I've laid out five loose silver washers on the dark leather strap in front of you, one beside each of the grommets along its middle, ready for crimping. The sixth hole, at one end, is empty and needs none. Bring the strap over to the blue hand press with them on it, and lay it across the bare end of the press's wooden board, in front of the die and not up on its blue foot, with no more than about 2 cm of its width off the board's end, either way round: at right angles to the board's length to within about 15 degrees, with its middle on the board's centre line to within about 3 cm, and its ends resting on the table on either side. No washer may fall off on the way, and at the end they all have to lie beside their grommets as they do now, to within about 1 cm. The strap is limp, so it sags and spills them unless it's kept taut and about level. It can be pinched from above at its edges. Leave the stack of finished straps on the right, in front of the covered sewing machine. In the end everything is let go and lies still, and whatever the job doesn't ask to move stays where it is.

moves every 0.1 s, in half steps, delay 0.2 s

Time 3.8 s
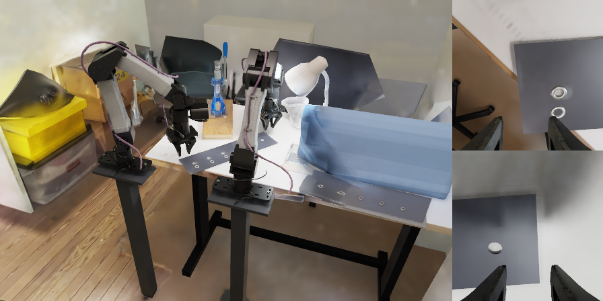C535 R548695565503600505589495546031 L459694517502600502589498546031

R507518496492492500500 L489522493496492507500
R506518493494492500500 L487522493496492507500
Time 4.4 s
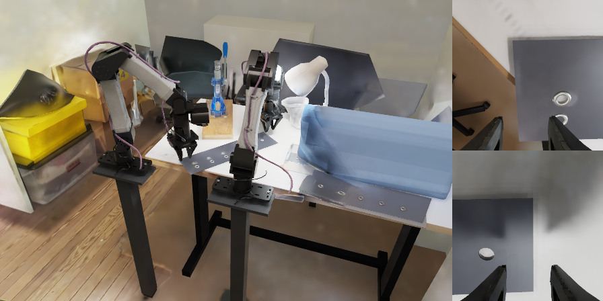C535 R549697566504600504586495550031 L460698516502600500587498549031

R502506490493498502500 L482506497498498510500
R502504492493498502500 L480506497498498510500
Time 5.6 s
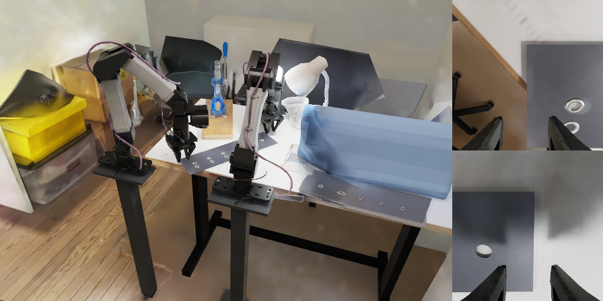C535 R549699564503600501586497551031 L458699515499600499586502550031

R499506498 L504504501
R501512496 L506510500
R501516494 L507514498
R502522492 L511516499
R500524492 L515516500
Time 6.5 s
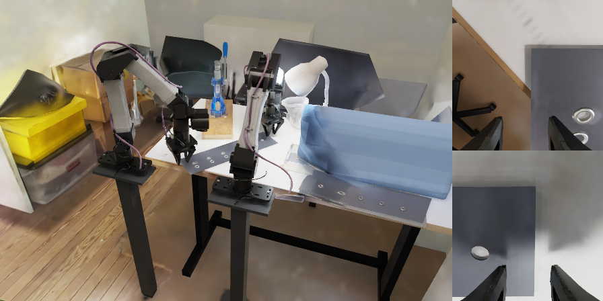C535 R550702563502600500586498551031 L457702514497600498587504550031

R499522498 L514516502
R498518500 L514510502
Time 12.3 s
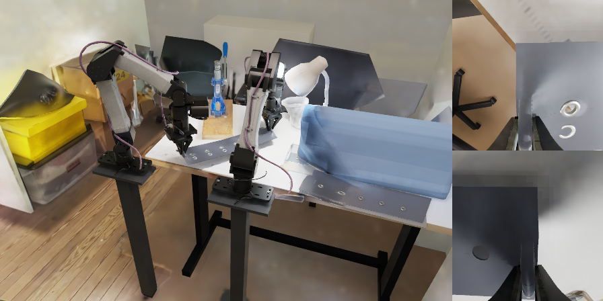C535 R548694561498600495586504551009 L458689513498600498587502549008

R515472512510500492500 L505496503
R514488512506500493500 L503498503
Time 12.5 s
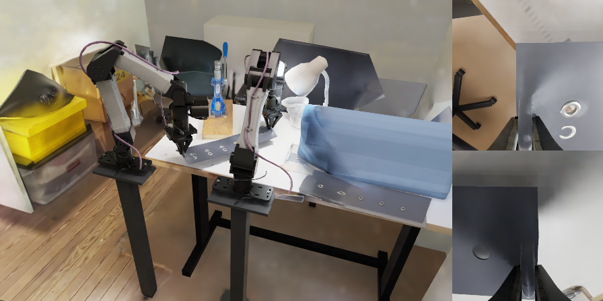C535 R549691561499600497586502551009 L458689513499600498587502550008

R510498509
R509504506
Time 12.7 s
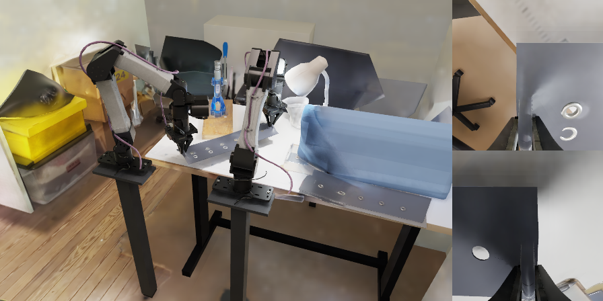C535 R549688562500600499586500551009 L459689514499600499587501550008

R507506504
R507506504
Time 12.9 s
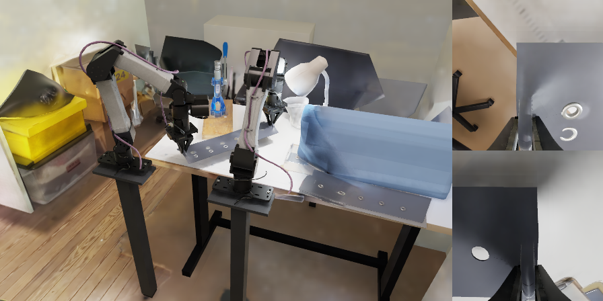C535 R550688562500600499586500551009 L459689514500600500587501550008

R507506504
R505506503
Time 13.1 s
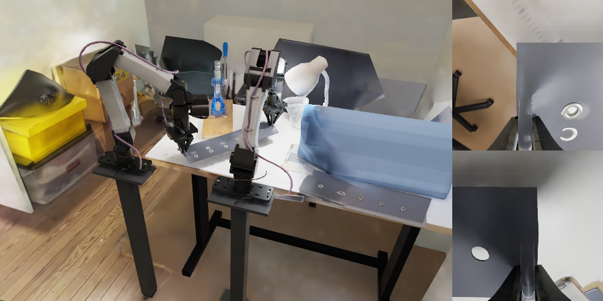C535 R550688562501600499586500551009 L459689514500600500587500550008

R503506503 L496502499
R503506503 L496502499
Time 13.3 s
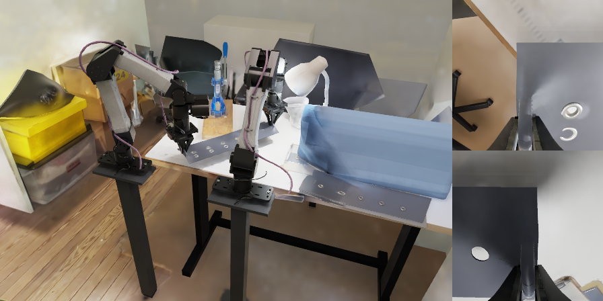C535 R550688562501600499586499551009 L460689514500600500587500550008

R503506503 L494502499
R501506502 L494502499
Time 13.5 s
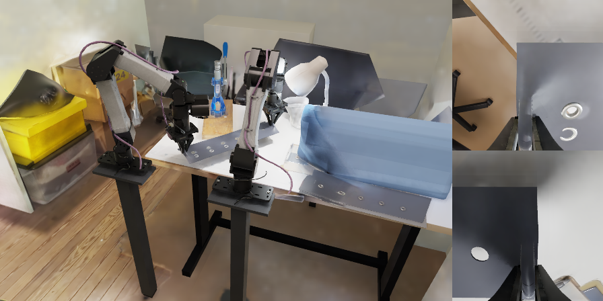C535 R550688562502600500586499551009 L460689514501600500587500550008

R501504502 L494502499
R501506502 L494502499
R501504502 L494502499
R501504502 L494502499
R501504502 L494502499
R501504502 L494502499
L494502499
L494502499
L494502499
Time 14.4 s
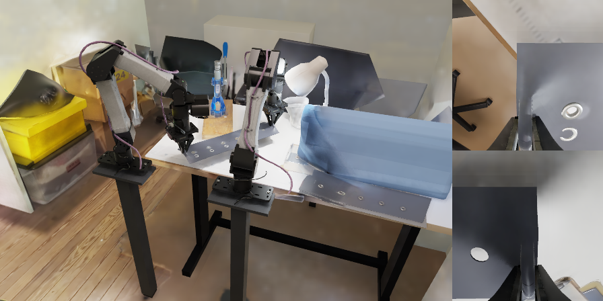C535 R550689562502600499586499551009 L460689514501600500587500550008

L494502499
L492502506
R501500504502504500500 L489502512499504504500
R502500509502508500500 L482502530499508504500
R501500513502512500500 L474502547499514504500
R500498516500518500500 L464502567500520502500
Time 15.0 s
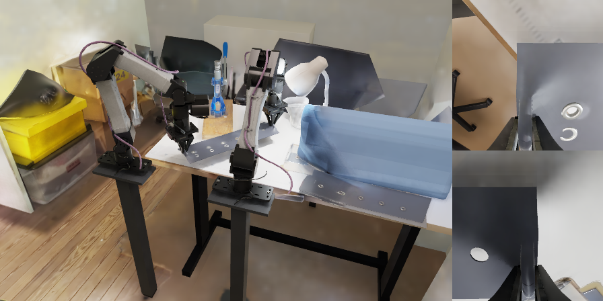C535 R550689563502600500586499550009 L460689515500600500587500550008

R498498516500522502500 L459500578500524502500
R496496509498518501500 L465502557501520504500
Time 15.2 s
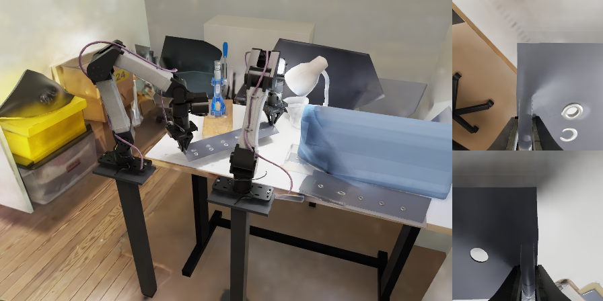C535 R551689564502600501588498547009 L458689520501600499588499547008

R495498503497520503500 L462504558502524507500
R494498500495522503500 L458504566502524509500
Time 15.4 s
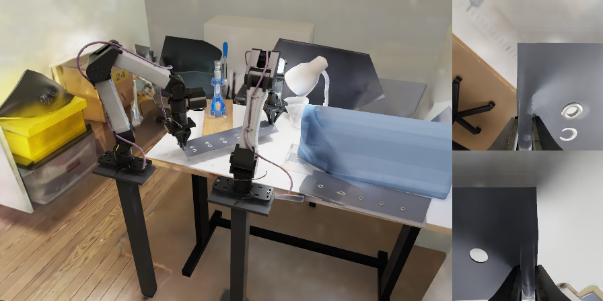C535 R551689567503600502590497544009 L457688526503600498590498544008

R493498502495522503500 L459504570502526507500
R490498506495522503500 L460504576502528507500
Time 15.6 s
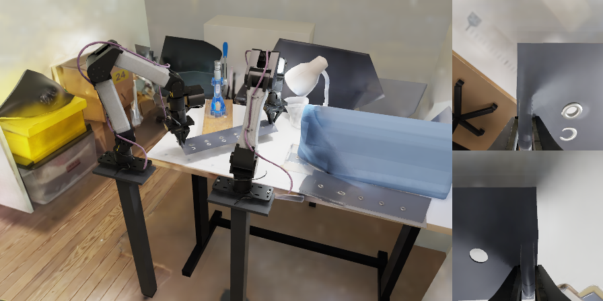C535 R551689567502600501591497540009 L455688530503600498592498540008

R493498504496524501500 L461504581504530509500
R493498502496526501500 L462504583504530509500
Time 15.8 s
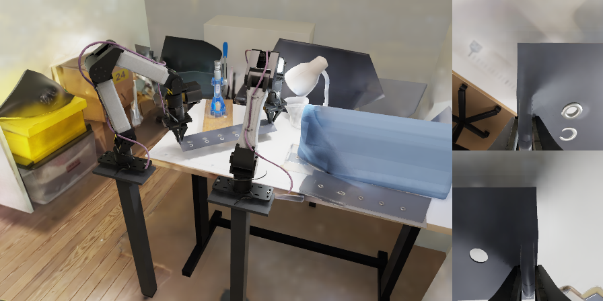C535 R550689569502600501593498537009 L453688535504600497593498537008

R491498502496526501500 L463502590504532509500
R491498502495528503500 L464502594506532508500
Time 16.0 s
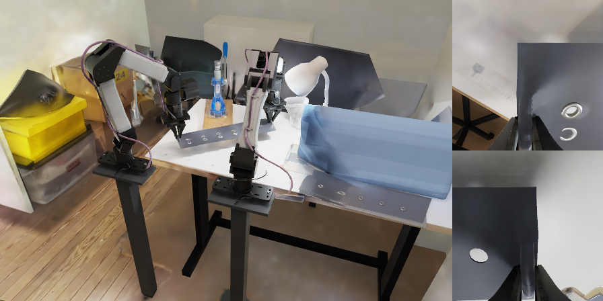C535 R549689570502600502595497532009 L451689541503600497595498532008

R490498499493528502500 L464502592506532508500
R488500497493528502500 L466502594506532508500
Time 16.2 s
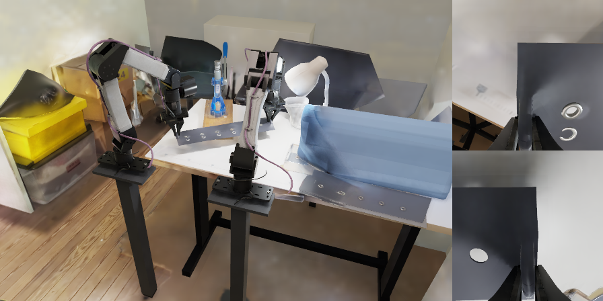C535 R549689572503600502596497527009 L449689548504600496596497528008

R486500497493530502500 L465502598508534508500
R487500495493528502500 L468500591508532508500
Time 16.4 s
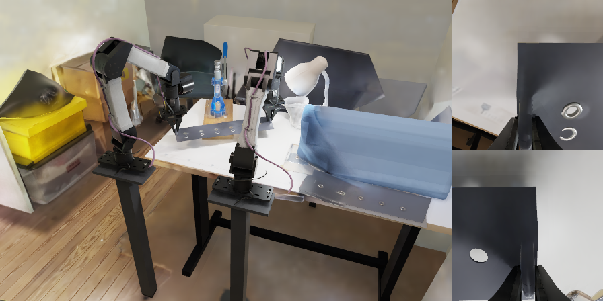C535 R548689573503600502597497523009 L448689554504600496597497523008

R483500496491528504500 L470500593508532508500
R481500493491530504500 L468500599508534508500
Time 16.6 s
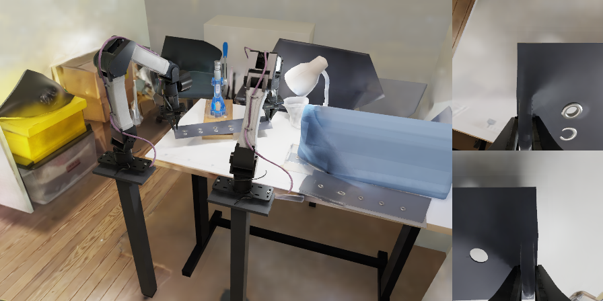C535 R548689574503600503598497518009 L446689560504600495598497518008

R484502490491526504500 L473500580508528508500
R483510487491524504500 L475510574510528509500
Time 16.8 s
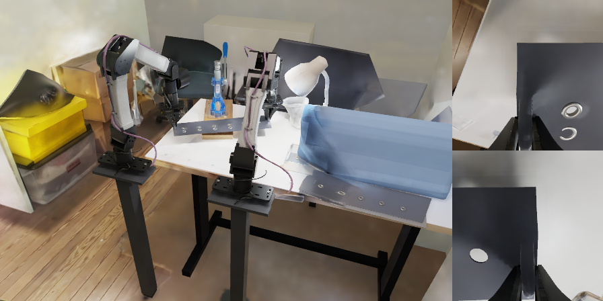C535 R547689575503600503599496513009 L445689566504600495599497513008

R483520487491524504500 L475518574510528509500
R478536490493522504500 L479536573510526509500
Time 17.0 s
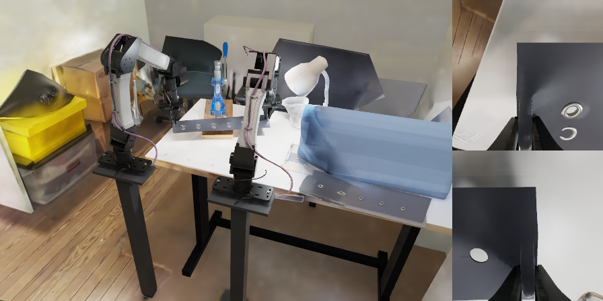C535 R547689576504600502599496509009 L444689570504600494600497509008

R477546492493520504500 L483546566511522507500
R480544489495516505500 L490538555513520505500
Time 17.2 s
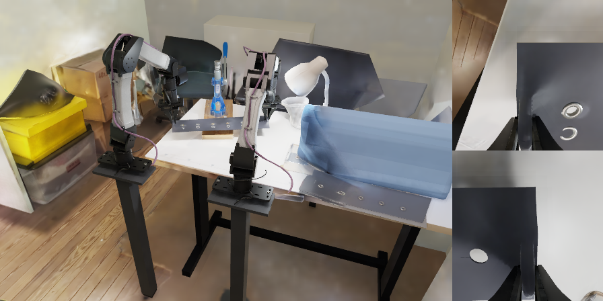C535 R546690576504600501600496506009 L443691573503600493600498506008

R481546487495516505500 L496534548516518504500
R481542487495514505500 L497532545517516504500
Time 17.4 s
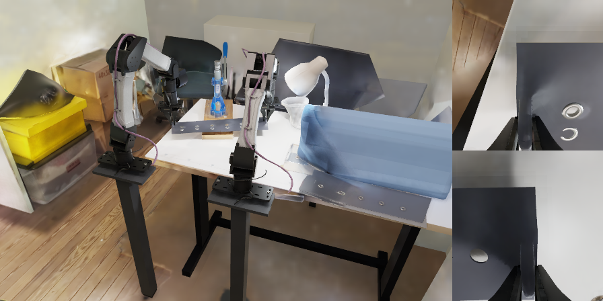C535 R545693576504600501600496505009 L443695574502600491600498504008

R478538490496512507500 L498534541517514504500
R474536487496512509500 L498534539516514504500
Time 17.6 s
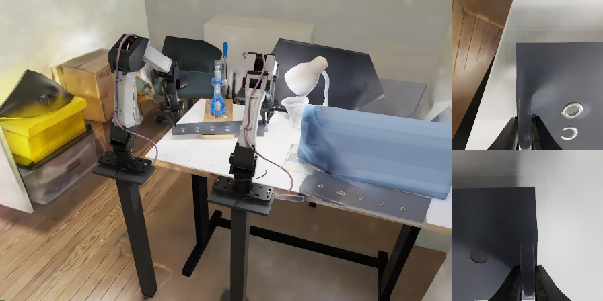C535 R546696576505600501600495504009 L443696575502600492600498503008

R473534485494512509500 L498532539516512504500
R473532485494512509500 L496530538516512504500
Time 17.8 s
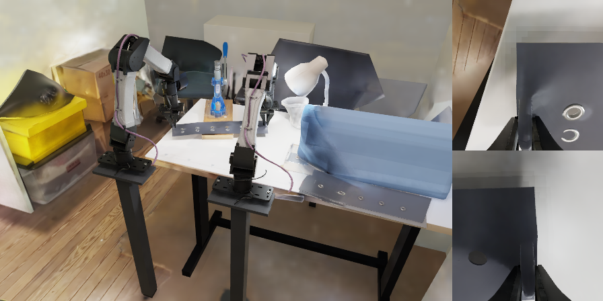C535 R546698576506600501600494504009 L443698575502600492600498503008

R473532483494510509500 L496530538516512504500
R474534481493510511500 L496530538516512504500
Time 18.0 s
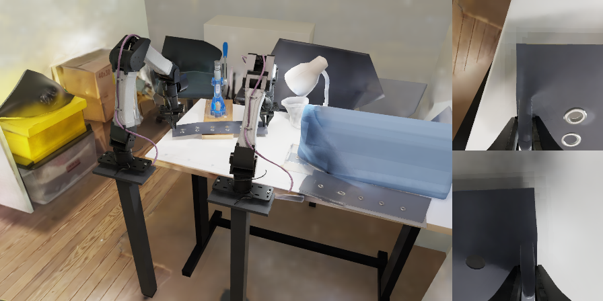C535 R546699577506600502600494504009 L443700575502600492600498503008

R474528481493510511500 L496526538516512504500
R474522481493510511500 L496520538516512504500
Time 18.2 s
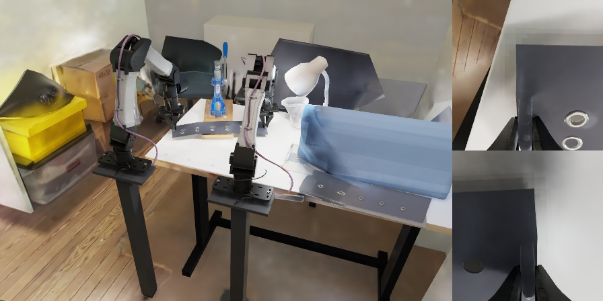C535 R546700577507600502600493504009 L443701575502600492600498503008

R474518479491510510500 L497514536516510504500
R473516477491510512500 L497514536516510504500
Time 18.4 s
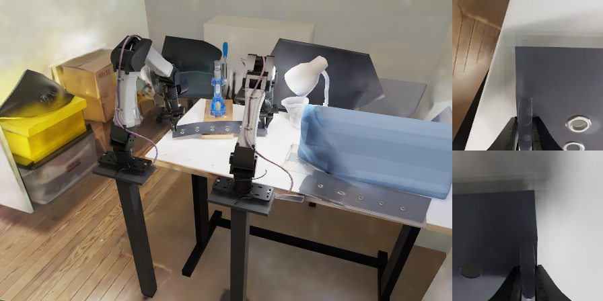C535 R546701577507600502600493504009 L443702575502600492600498503008

R473514477491510512500 L495514536516510504500
R473514477491510512500 L495514536516512504500
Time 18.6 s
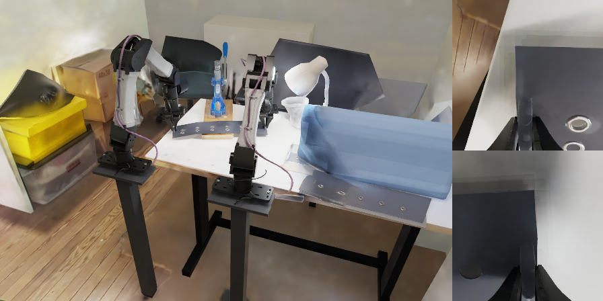C535 R546701577507600503600493504009 L443702575502600492600498503008

R475514477491510510500 L496510532514510503500
R478510482493506511500 L499506527512508503500
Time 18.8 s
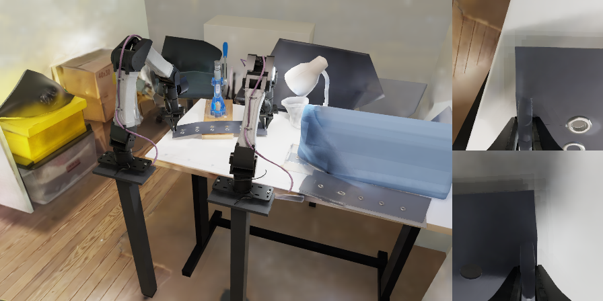C535 R545702577506600502600494502009 L443703576501600494600499501008

R481506485494504509500 L503502519508504500500
R486502490494500507500 L505500514
